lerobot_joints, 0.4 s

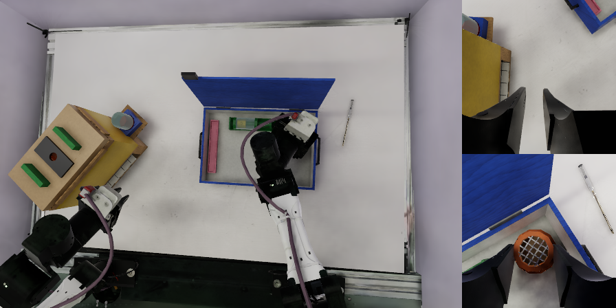R joints 20 103 59 3 42 30, 446 -263 76, 74 -46 -49, -52 -85 1, 46. L joints -32 60 60 -41 -2 8, 257 159 223, 66 -36 -66, -58 -80 -14, 21. Camera 327 -194 896, 5 13 -99, 4 -99 -13
{"right_j1.pos": 20.0, "right_j2.pos": 102.7, "right_j3.pos": 58.8, "right_j4.pos": 3.0, "right_j5.pos": 42.5, "right_j6.pos": 29.9, "right_grip.pos": 45, "left_j1.pos": -32.4, "left_j2.pos": 60.3, "left_j3.pos": 60.1, "left_j4.pos": -40.9, "left_j5.pos": -1.8, "left_j6.pos": 8.3, "left_grip.pos": 21}

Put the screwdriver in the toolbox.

{"right_j1.pos": 20.1, "right_j2.pos": 101.1, "right_j3.pos": 59.9, "right_j4.pos": 0.6, "right_j5.pos": 43.1, "right_j6.pos": 30.3, "right_grip.pos": 56, "left_j1.pos": -32.4, "left_j2.pos": 60.3, "left_j3.pos": 60.1, "left_j4.pos": -40.9, "left_j5.pos": -1.8, "left_j6.pos": 8.3, "left_grip.pos": 20}
